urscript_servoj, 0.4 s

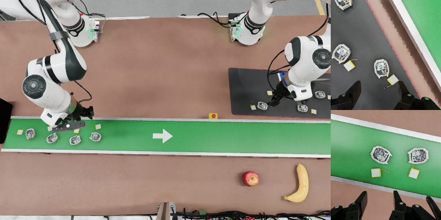R joints 9 16 6 -108 0 124 4, 590 -359 195, -3 1 -100, 21 -98 -1, 49. L joints 2 1 -1 -142 1 143 -57, 472 547 127, -1 2 -100, 85 -53 -2, 67. Camera 859 22 1055, -33 -1 -94, 0 100 -2
servoj([0.1509, 0.2868, 0.1126, -1.8923, -0.0042, 2.1619, 0.0725]) # right
rq_move(116) # right
servoj([0.0271, 0.0187, -0.0110, -2.4778, 0.0200, 2.5026, -1.0001]) # left
rq_move(65) # left

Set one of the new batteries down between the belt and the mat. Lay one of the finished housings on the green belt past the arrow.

servoj([0.1837, 0.3801, 0.1148, -1.8518, -0.0351, 2.2286, 0.1040]) # right
rq_move(114) # right
servoj([0.0365, 0.1066, -0.0101, -2.5142, -0.0159, 2.6371, -1.0903]) # left
rq_move(66) # left
